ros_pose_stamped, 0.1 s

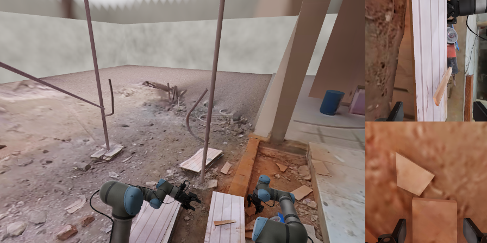R 827 -293 17, -4 11 -99, -69 -72 -5, 72. L 561 80 181, 10 -90 -42, 2 -42 91, 87. Camera -373 -163 1238, 86 33 -40, 36 -93 0
right_pose: {position: {x: 0.8272, y: -0.2929, z: 0.0174}, orientation: {x: -0.926, y: 0.371, z: 0.042, w: 0.045}}
right_gripper: {position: 0.0725}
left_pose: {position: {x: 0.5611, y: 0.0798, z: 0.1809}, orientation: {x: 0.843, y: 0.035, z: 0.034, w: 0.536}}
left_gripper: {position: 0.0874}

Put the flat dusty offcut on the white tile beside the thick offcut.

right_pose: {position: {x: 0.8262, y: -0.2929, z: 0.0121}, orientation: {x: -0.925, y: 0.374, z: 0.042, w: 0.045}}
right_gripper: {position: 0.0618}
left_pose: {position: {x: 0.5612, y: 0.0795, z: 0.1809}, orientation: {x: 0.843, y: 0.035, z: 0.035, w: 0.536}}
left_gripper: {position: 0.0876}
